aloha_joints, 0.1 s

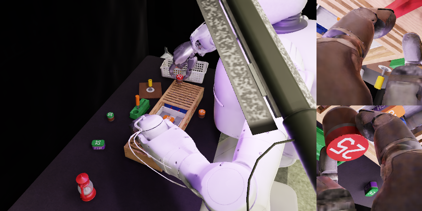R joints 30 -48 56 131 -111 53 -35, 356 -122 182, 1 5 -100, -99 -13 -1, 31, tips -48 -75 199, -46 -115 200, -26 -77 96, -5 -81 91, 14 -87 80. L joints 22 -71 49 115 -108 13 0, 358 188 104, -7 -36 -93, 98 -18 0, 16, tips -40 83 193, -39 105 192, -22 72 103, -2 75 100, 16 82 88. Camera 82 756 804, 30 -69 -66, -91 -40 1
[0.380, -1.242, 0.859, 1.999, -1.893, 0.220, 0.006, 0.17, -0.040, 0.083, 0.193, -0.039, 0.105, 0.192, -0.022, 0.072, 0.103, -0.002, 0.075, 0.100, 0.016, 0.082, 0.088, 0.529, -0.840, 0.982, 2.283, -1.933, 0.932, -0.610, 0.33, -0.048, -0.075, 0.199, -0.046, -0.115, 0.200, -0.026, -0.077, 0.096, -0.005, -0.081, 0.091, 0.014, -0.087, 0.080]

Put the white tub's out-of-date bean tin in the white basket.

[0.380, -1.242, 0.859, 1.999, -1.893, 0.220, 0.006, 0.19, -0.040, 0.084, 0.193, -0.039, 0.104, 0.192, -0.022, 0.072, 0.103, -0.002, 0.075, 0.100, 0.016, 0.082, 0.088, 0.564, -0.927, 1.017, 2.315, -1.857, 0.946, -0.580, 0.12, -0.048, -0.075, 0.199, -0.046, -0.115, 0.200, -0.026, -0.077, 0.096, -0.005, -0.081, 0.091, 0.014, -0.087, 0.080]
